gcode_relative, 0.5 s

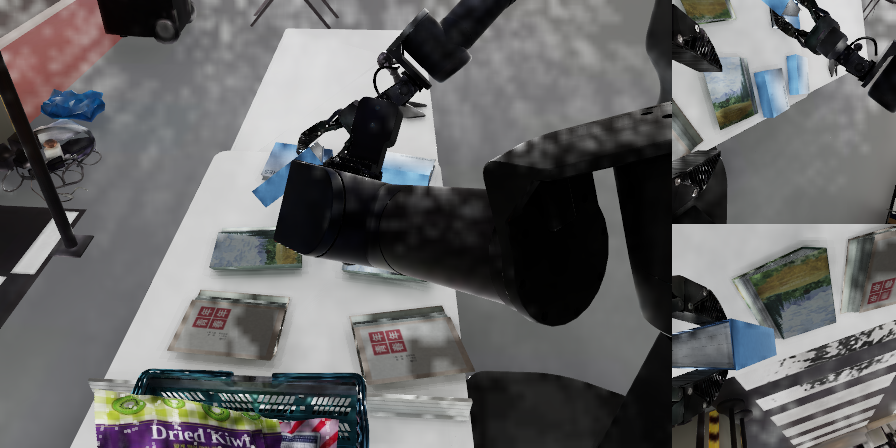R 528 -341 163, 78 9 -62, 61 -35 71, 40. L 378 -11 280, -33 -73 -60, -91 41 1, 81. Camera 443 616 764, 2 -78 -63, -100 -3 0

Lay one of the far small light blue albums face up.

T1 G91 G1 X47.9 Y-35.2 Z-55.5 A-12.1 B-4.7 C-4.5 S28.3
T2 G91 G1 X0.3 Y0.2 Z-0.1 A0.0 B0.0 C0.0 S81.4
